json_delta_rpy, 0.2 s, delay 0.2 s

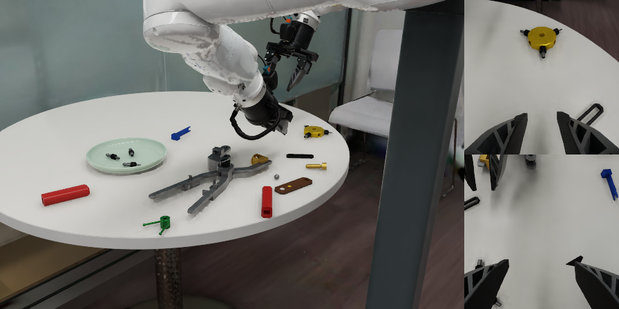R 450 -333 126, 7 51 -86, 100 -4 6, 67. L 366 -184 61, -5 -70 -72, -100 7 0, 28. Camera -180 770 465, 53 -75 -39, -82 -58 0

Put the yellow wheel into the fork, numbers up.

{"right": {"position": {"x": 10.2, "y": -27.6, "z": 7.3}, "rotation": {"roll": 1.5, "pitch": 1.0, "yaw": -9.7}, "grip": 0.63}, "left": {"position": {"x": -2.5, "y": -32.5, "z": -7.0}, "rotation": {"roll": -0.1, "pitch": -0.2, "yaw": 0.5}, "grip": 0.27}}
